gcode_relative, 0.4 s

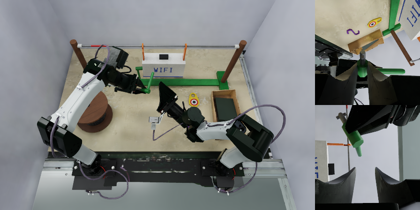R 284 -5 284, 60 74 30, -42 -3 91, 36. L 280 70 261, 23 -46 -85, 88 -27 39, 19. Camera -171 11 957, 48 -1 -88, 0 -100 1

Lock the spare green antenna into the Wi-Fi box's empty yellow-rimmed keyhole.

T1 G91 G1 X0.0 Y0.2 Z0.4 A0.1 B0.0 C-0.1 S35.9
T2 G91 G1 X0.5 Y-0.2 Z-0.1 A0.0 B0.0 C0.0 S0.0
